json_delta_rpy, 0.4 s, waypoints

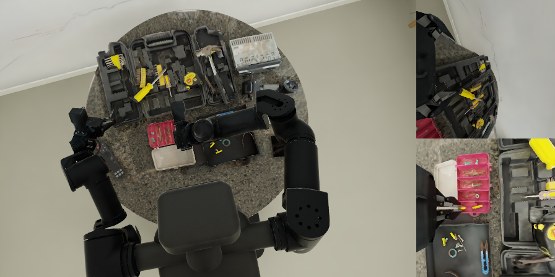R 293 26 65, 0 0 -100, 1 -100 0, 5. L 460 324 144, 77 -24 -59, -28 -96 2, 107. Camera 194 -41 1270, 7 -2 -100, -18 -98 0

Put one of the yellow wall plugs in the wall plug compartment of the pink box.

{"right": {"position": {"x": 0.3, "y": 3.5, "z": -7.3}, "rotation": {"roll": -0.1, "pitch": 0.0, "yaw": -0.2}, "grip": 0.00}}
